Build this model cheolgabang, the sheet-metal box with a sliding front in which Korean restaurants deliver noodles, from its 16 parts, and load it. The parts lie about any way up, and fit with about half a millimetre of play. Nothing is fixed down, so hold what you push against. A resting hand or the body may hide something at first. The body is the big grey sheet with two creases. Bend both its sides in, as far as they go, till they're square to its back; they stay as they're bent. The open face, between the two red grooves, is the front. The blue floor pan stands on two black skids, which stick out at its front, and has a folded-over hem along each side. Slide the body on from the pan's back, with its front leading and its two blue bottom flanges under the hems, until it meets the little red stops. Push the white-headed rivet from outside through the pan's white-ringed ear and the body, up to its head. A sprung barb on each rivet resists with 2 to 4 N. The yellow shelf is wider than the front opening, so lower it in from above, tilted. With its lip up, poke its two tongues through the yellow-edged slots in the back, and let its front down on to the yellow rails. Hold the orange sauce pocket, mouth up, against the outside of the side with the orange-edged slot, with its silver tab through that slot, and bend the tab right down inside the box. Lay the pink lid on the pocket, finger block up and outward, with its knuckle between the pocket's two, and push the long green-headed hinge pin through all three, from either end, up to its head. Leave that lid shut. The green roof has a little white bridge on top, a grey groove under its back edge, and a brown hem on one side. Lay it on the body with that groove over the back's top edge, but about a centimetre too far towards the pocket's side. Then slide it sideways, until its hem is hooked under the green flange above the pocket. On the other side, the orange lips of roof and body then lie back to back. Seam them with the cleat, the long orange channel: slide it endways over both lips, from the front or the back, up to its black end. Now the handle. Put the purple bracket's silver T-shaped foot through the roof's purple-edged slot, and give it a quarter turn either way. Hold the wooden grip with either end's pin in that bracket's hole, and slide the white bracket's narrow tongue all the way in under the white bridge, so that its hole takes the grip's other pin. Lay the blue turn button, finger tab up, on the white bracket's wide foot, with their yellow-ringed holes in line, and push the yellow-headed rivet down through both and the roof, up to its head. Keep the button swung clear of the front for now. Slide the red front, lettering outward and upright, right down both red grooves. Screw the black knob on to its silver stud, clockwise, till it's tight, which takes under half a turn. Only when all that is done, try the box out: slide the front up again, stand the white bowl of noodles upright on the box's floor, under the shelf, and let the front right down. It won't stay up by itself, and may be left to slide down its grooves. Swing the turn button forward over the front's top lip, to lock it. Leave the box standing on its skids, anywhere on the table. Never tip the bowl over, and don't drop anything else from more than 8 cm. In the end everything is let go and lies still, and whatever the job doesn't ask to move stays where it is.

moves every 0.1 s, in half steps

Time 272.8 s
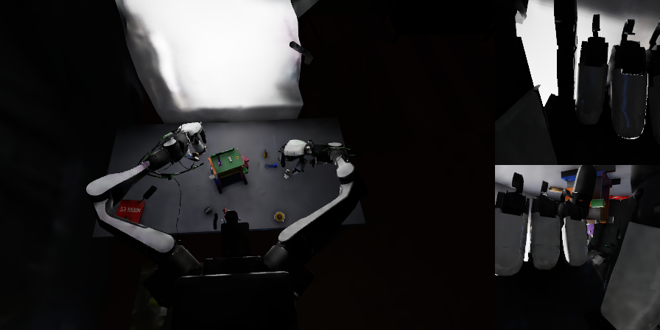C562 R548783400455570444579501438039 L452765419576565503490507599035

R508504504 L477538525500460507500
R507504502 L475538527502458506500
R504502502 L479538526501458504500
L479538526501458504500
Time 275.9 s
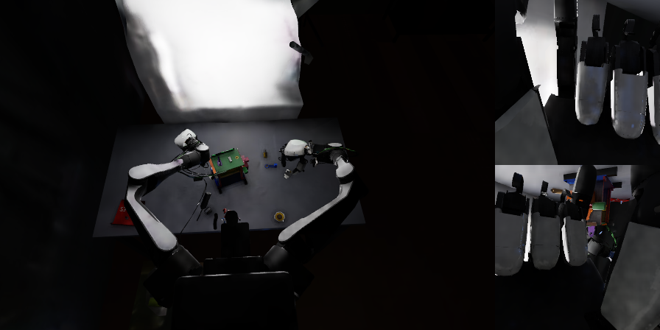C562 R549785401456572446578501438040 L441788432546570555424500564035

R498546497498498501500 L500544500
R494528495 L508530497
R493522498 L507522500
R497522500 L503522500
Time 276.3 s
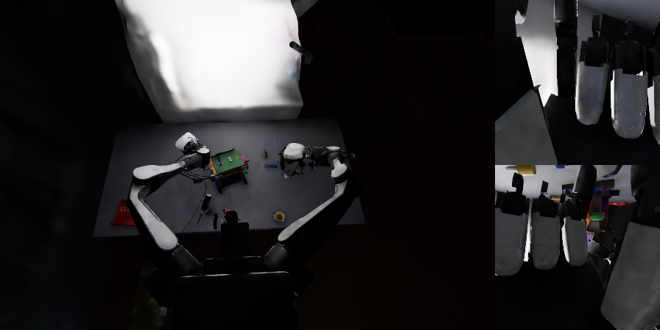C562 R549791401456571445579501439040 L441793432546570554424500564035

R501520502 L503520500
R499518498 L503520498
R496516498 L506518498
R497516500 L504518499
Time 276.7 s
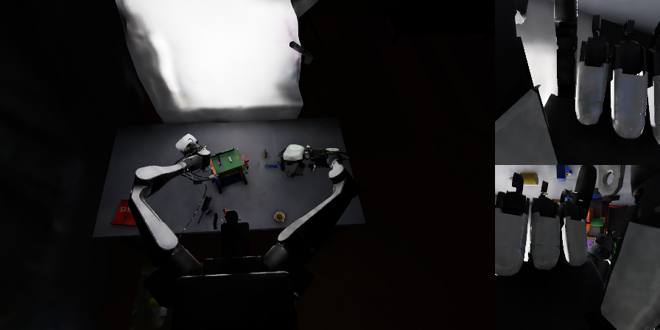C562 R549794401456571445579501438040 L441796432546570554423500564035

R497518500 L504518499
R499512498498500501492 L504514499500502503492
R499506498498500501492 L504508499500502503492
R499500498500500500480 L504508499500502500480
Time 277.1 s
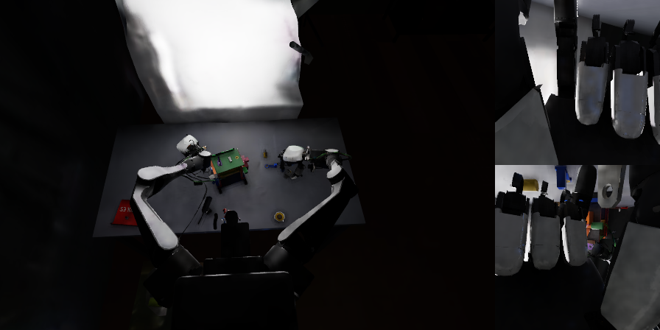C562 R549796401456571445579501438035 L441798432546571554424500565031

R497500500500500500482 L502508499500500500482
R499500498500500500470 L502506499500500500474
R499500498500500500479 L503504498500502500483
R500498500500500500483 L503502498498502501488
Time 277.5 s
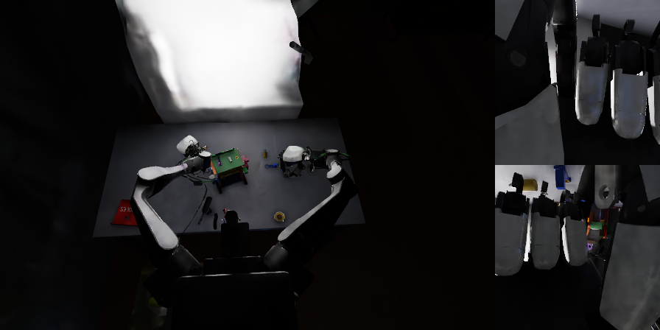C562 R549796401456571445579501439021 L441799432546570554424500565015

R499500498500500500483 L502502499498500501488
R499500498500500500483 L502502499500500500488
hold
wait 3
R501474502 L499476498
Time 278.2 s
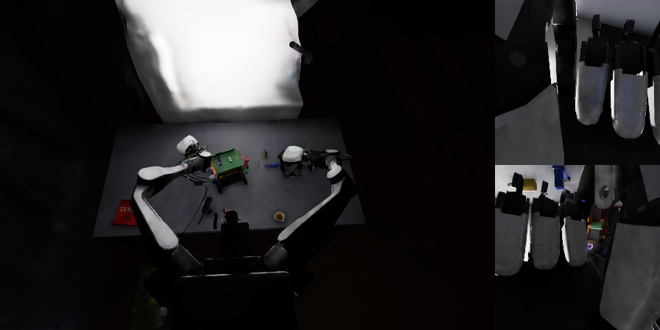C562 R548796400456570444579501438021 L441799432546570555424499565015

R502446503 L499450498
R483430518504508502490 L485424514
R464428535508516504490 L466410531
R443448534509522506490 L463418534500498497490
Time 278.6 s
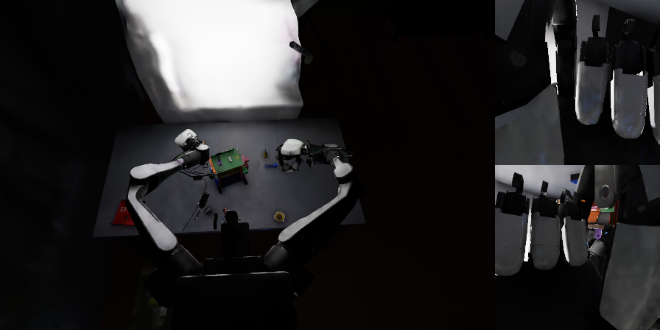C562 R544785405451571450574503433021 L440787434547572552425500566015

R433464528508524504490 L465426529498500497490
R431474522505524504490 L473434528496502495490
R456484511502514503490 L485458519
R454480500503514500490 L512462499497504492490
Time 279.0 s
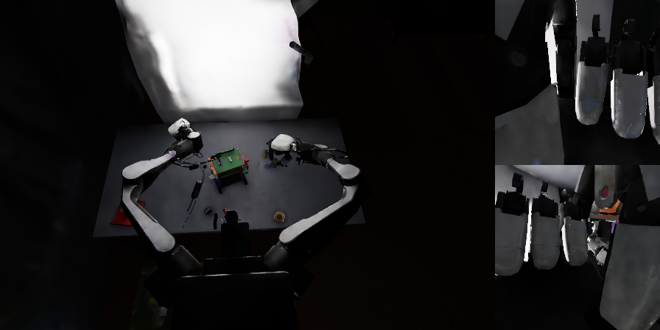C562 R532781408445572459565507425021 L436776438548572550426503567015

R451474495504520492490 L537458479491510492490
R434466490504524492490 L552444476492512489490
R450474488502514496490 L535462486495506494490
R445460497498518497490 L541454478491508492490
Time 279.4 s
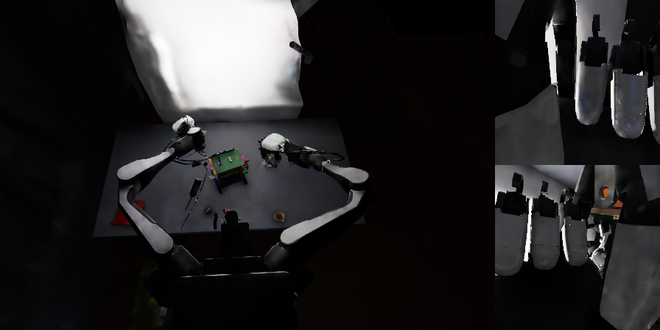C562 R522776407444576468556506417021 L444768434555572541432511572015

R437440513500528490490 L557438466487514490490
R421418518495530494490 L576422465486516485490
R409412509488528501490 L585426460485518484490
R444446505491514502490 L582448460483518485490
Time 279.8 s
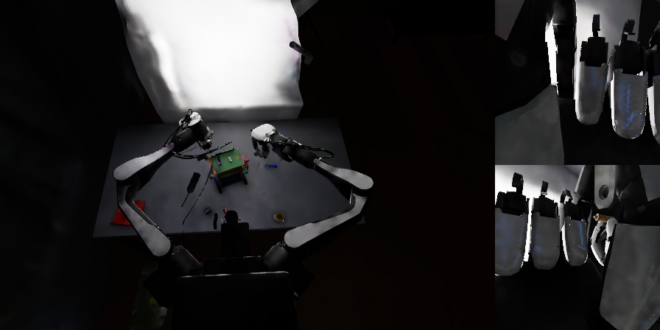C562 R510762411442578477539502408021 L457755426564571527441524577015

R472478499494504502490 L578466463485518487490
R495502496 L570476467486516488490
L571486464486516488490
L573490464485516487490
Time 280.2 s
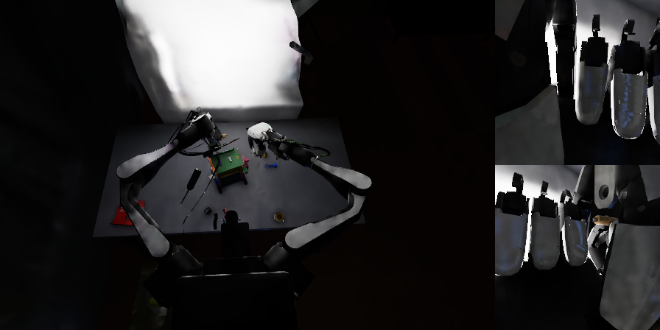C562 R507761410442578476539500408021 L470752419572568512452536580015

L569494468486516488490
L565502460486516488490
L558510454487516490490
L549512452487514490490
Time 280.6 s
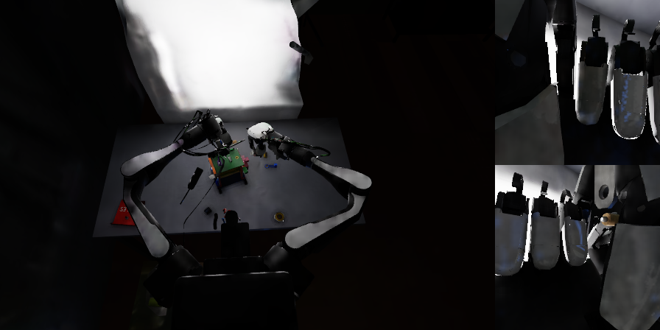C562 R508761410442577476539500408021 L481753412577563499463547580015

L531508469492510493490
L505512476498504497490
L484516479
L477520480
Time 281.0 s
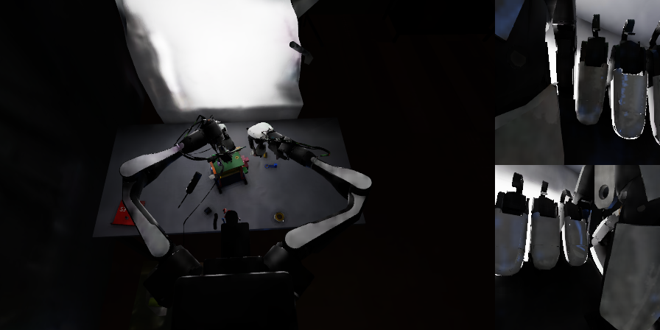C562 R508761410442578476539500408021 L484755406579561493468550581015

L475516487
L482512489
L486508491
L488508491
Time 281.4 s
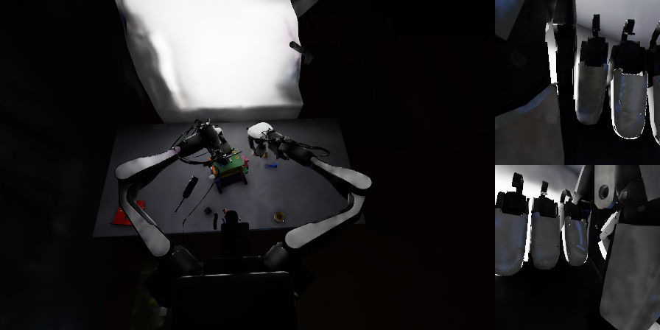C562 R508761410442577476539500408021 L480758403578562494467550580015

L490508493
L490506493
L490506493
L492504496
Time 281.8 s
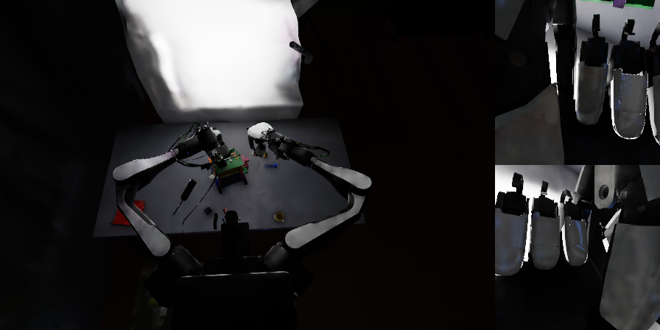C562 R508761410442577476538500408021 L479760402578562494467550580015

L496500501
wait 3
L498494501499498498490
L498492501499496498490
L498494501
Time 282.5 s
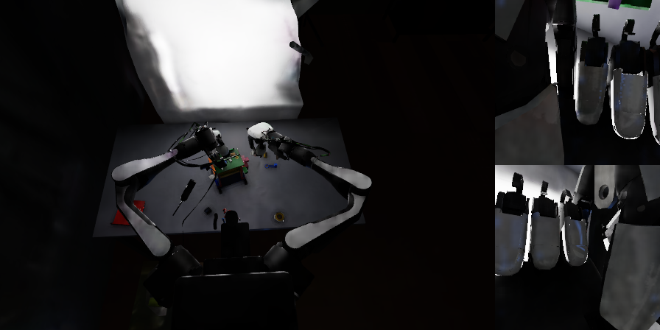C562 R508761410442577476538500408021 L479759402579561494467550580015

hold
hold
hold
R482500496 L494498499
R464502492501500502490 L490498497500500497490
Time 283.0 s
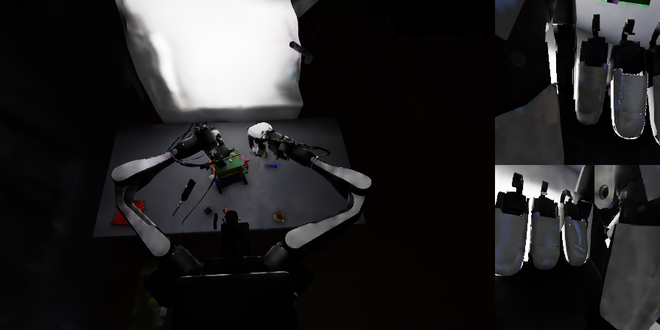C562 R507761411440576476536499407021 L478759402579561495466550580015

R454504490 L488498497
R446504486504492499490 L486500495
R445504484503494500490 L488500494
R452502486 L488502494
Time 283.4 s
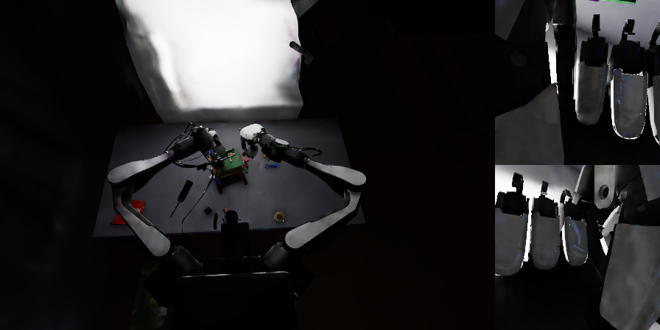C562 R498761409439576477537501407021 L476759401580560495466551579015

R467502490 L492502496
R470502490 L496500498
R474500492
R474500492
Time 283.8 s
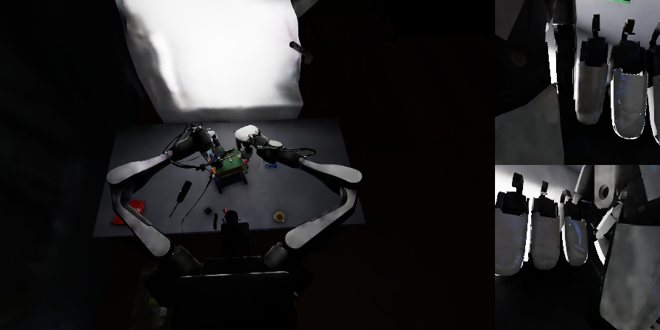C562 R493761408440576477538501407021 L475759401580560496466551579015

R476500491
R482500493
R484502492
R484504492
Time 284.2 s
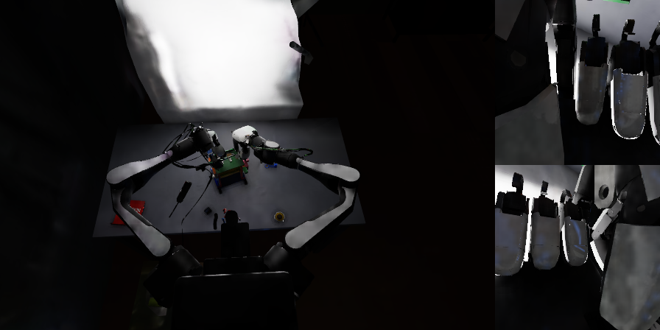C562 R491762407440576477538501407021 L475759401580560495466550579015

R483506491
R486504491
R490504493
R494502495
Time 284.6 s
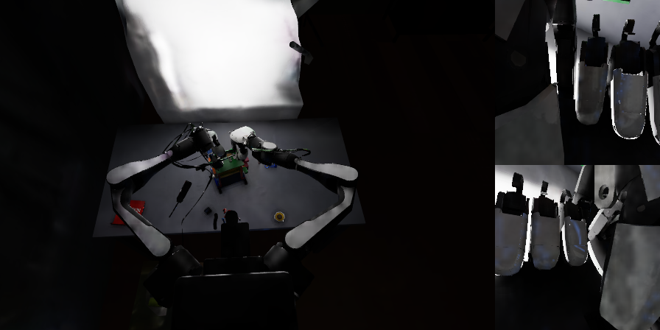C562 R489762406440576477538502408021 L475759401580560495466550580015

R496502495
R496502495
R498500497
R498500497
R498500497
hold
